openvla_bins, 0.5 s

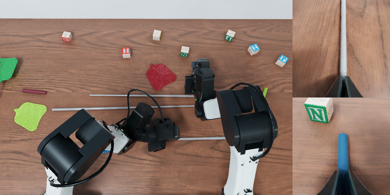R 192 -88 997, 0 -53 85, 100 -2 -1, 12. L 97 142 893, 84 21 49, 2 91 -41, 6. Camera 893, -2 -41 -91

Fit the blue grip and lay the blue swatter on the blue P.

128 137 87 128 112 93 19 93 109 91 127 127 141 4
